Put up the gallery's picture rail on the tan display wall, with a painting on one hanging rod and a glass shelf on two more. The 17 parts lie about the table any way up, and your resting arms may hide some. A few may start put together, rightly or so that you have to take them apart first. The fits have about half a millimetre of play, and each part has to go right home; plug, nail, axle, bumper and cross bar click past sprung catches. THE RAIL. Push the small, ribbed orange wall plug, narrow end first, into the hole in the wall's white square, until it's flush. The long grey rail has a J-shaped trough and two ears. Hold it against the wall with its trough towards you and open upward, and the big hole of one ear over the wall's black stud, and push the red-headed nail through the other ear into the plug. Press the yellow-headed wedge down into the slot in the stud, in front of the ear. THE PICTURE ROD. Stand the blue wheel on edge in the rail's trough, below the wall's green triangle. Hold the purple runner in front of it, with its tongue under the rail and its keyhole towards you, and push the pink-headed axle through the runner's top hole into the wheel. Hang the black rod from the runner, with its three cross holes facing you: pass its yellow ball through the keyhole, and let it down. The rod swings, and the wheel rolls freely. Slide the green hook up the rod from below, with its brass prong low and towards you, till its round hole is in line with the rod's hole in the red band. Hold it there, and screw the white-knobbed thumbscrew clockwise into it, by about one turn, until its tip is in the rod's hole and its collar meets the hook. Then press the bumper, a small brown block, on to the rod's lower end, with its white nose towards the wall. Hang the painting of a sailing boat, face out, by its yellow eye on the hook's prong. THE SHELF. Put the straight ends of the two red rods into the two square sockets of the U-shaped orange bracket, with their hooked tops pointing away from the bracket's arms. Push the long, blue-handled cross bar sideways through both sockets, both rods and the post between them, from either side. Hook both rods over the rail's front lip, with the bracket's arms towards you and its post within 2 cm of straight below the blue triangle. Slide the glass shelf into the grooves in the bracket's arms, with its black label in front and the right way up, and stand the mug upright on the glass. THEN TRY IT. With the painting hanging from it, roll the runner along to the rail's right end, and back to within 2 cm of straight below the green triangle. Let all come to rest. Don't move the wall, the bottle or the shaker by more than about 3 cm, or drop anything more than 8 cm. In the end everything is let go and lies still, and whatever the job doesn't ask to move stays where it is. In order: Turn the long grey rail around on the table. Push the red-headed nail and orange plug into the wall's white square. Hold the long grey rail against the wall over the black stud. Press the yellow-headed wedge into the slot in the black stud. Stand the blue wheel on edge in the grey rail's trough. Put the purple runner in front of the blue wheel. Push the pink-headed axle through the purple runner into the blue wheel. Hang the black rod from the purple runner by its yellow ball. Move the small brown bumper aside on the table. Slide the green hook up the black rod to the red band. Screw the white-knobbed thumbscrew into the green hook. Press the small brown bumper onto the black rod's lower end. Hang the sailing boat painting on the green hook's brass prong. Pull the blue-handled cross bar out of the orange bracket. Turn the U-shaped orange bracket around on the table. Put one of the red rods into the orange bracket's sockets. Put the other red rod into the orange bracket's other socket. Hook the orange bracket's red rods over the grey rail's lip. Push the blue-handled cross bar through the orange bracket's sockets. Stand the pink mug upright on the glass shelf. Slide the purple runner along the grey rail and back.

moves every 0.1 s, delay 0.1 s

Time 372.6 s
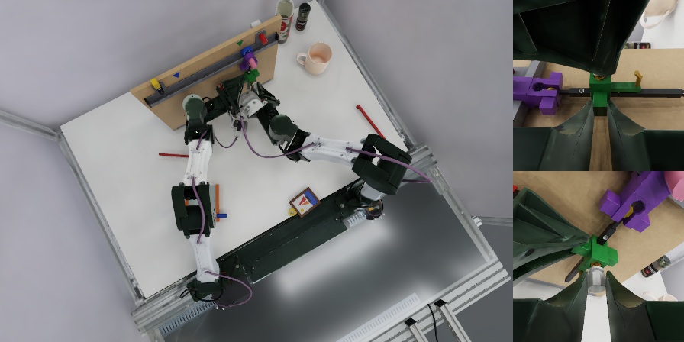C583 R502692343452500588575448541018 L496694348588501547499600500014

R501504502492501512490
R501504502488500519490
R501503502486500524490
R501503501485499526490 L500498500
R502502501484499527490 L500497500
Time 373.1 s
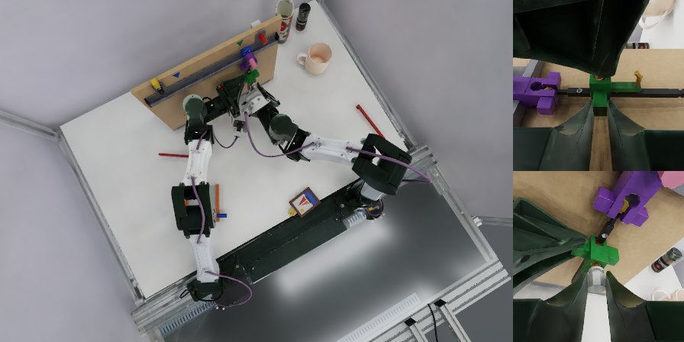C583 R502693343454500589582462543018 L496694348588501547499600498014

R503501500484498528490 L501496500
R503501500483498528490 L502496500
R504501500483497528490 L502497499
R505502499483497528490 L503497499
R505501499484497529490 L503497499
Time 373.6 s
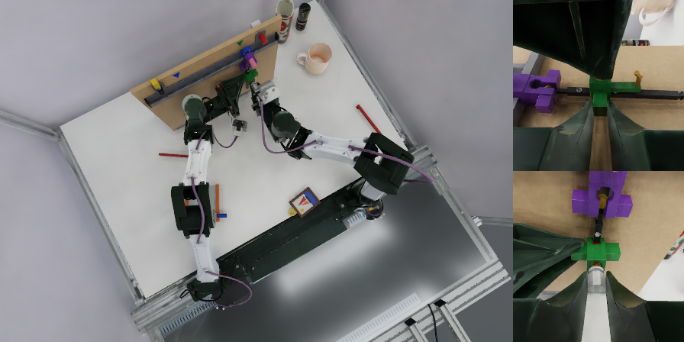C583 R501693343455500589589498545018 L495694348588501548499600499014

R505502499484497528490 L503497499
R504502499484497529490 L503497499
R505502499483498529490 L502497499
R504502499483498530490 L502497499
R505502500483498531490 L501497499
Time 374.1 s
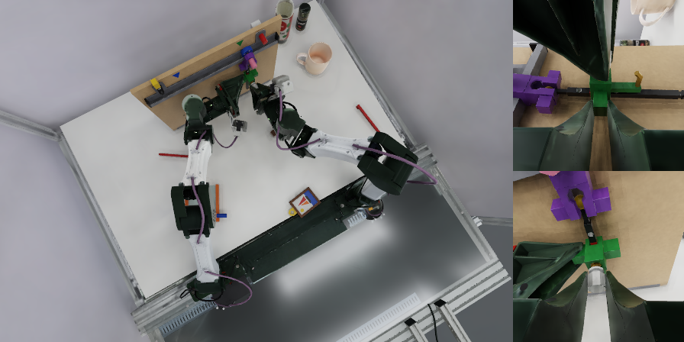C583 R502693343454500589586526544018 L495694348588501548499600499014

R505502500482498532490 L501497499
R505501500482499533490 L501497499
R506502500481499534490 L501497499
R506502500481499534490 L501497499
R506502500481499534490 L501497499
